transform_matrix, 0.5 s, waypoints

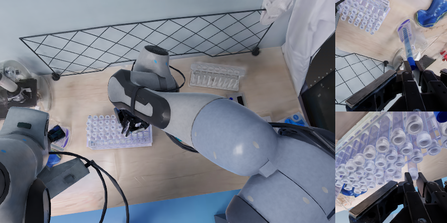R 408 147 128, -40 40 -82, -67 -74 -4, 15. L 342 320 372, 37 21 -90, -48 88 0, 12. Camera 171 30 979, 33 -4 -94, -14 -99 0
right matrix: 0.625 -0.670 -0.401 0.408 -0.536 -0.742 0.403 0.147 -0.568 -0.037 -0.822 0.128; gripper: 0.015
left matrix: -0.794 -0.479 0.375 0.342 -0.432 0.878 0.207 0.320 -0.428 0.002 -0.904 0.372; gripper: 0.012

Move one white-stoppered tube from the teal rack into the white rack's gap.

right matrix: 0.626 -0.669 -0.402 0.409 -0.534 -0.743 0.404 0.149 -0.568 -0.039 -0.822 0.127; gripper: 0.030
left matrix: -0.794 -0.479 0.375 0.342 -0.432 0.878 0.206 0.320 -0.428 0.002 -0.904 0.372; gripper: 0.000
